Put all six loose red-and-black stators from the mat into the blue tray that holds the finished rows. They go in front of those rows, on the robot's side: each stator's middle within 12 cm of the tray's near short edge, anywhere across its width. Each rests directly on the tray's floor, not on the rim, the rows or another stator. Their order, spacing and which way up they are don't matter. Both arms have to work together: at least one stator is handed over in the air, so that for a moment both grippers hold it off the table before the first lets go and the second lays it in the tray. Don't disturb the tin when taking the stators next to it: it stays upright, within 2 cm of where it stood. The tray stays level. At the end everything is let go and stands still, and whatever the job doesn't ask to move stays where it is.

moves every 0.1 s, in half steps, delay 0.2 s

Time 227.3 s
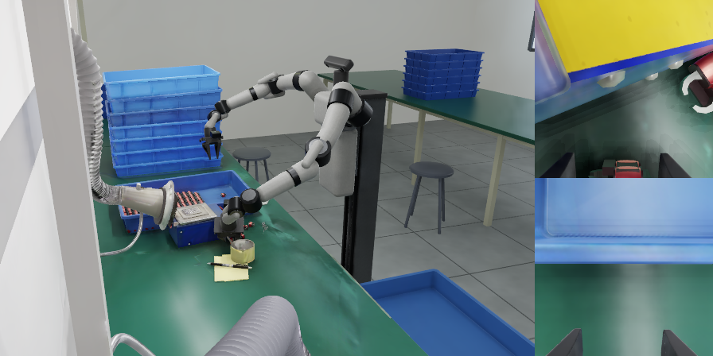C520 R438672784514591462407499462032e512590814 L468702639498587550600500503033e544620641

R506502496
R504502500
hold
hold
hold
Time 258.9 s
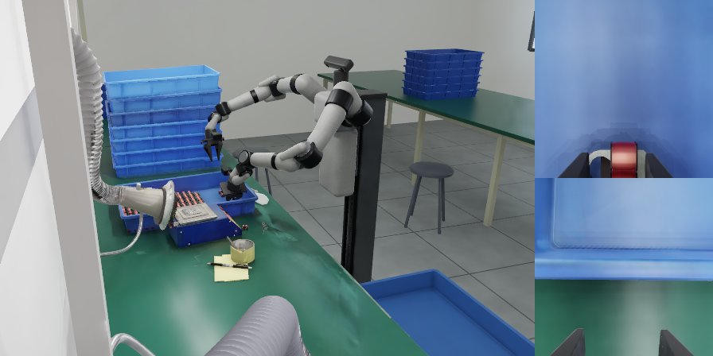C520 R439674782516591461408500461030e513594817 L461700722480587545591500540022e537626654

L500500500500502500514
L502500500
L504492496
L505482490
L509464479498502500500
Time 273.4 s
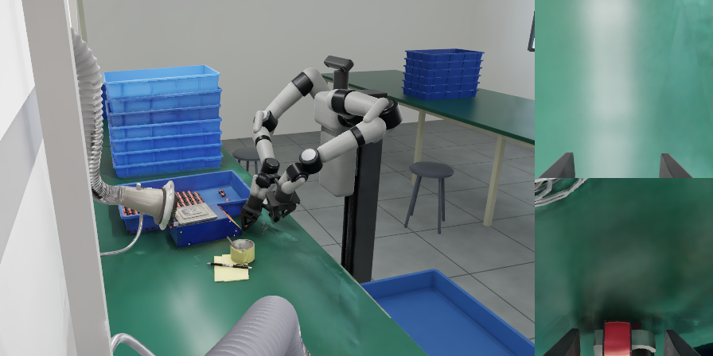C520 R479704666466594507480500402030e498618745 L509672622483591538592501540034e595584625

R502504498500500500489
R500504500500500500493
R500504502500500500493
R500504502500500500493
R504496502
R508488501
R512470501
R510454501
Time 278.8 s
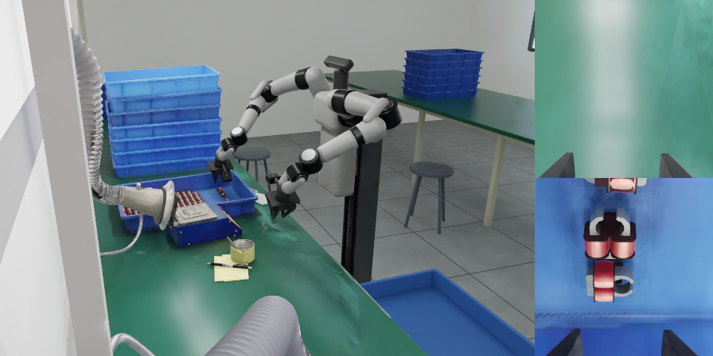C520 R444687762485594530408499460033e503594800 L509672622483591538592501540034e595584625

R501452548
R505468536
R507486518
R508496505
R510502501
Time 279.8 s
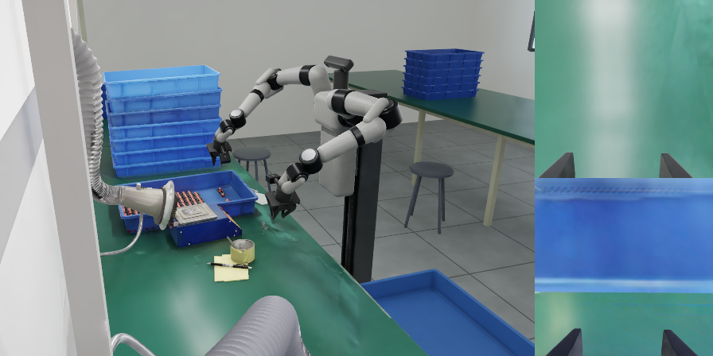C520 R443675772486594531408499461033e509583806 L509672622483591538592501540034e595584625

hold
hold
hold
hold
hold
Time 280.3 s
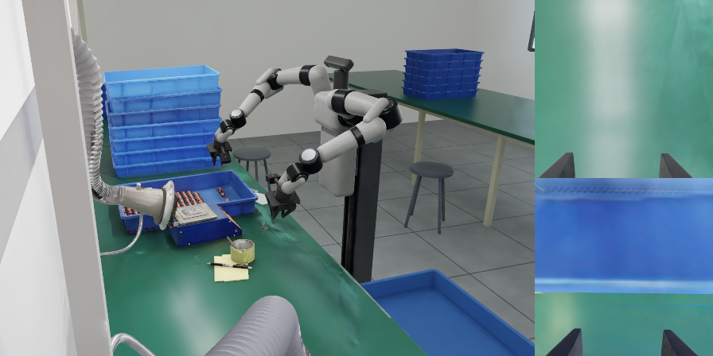C520 R443675772486594532408500461033e509583806 L509672622483591538592501540034e595584625

hold
hold
hold
hold
hold
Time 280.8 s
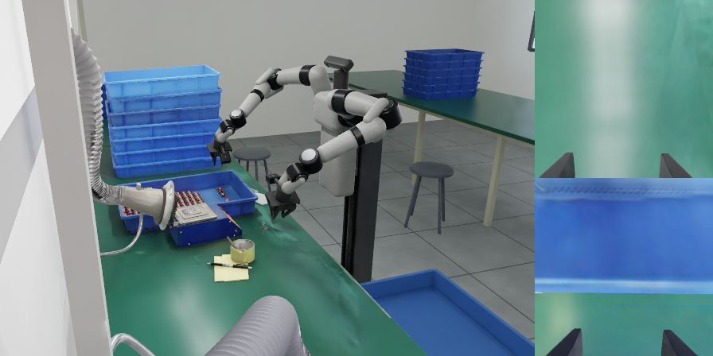C520 R443675772486594532408500461033e509583806 L509672622483591538592501540034e595584625

done
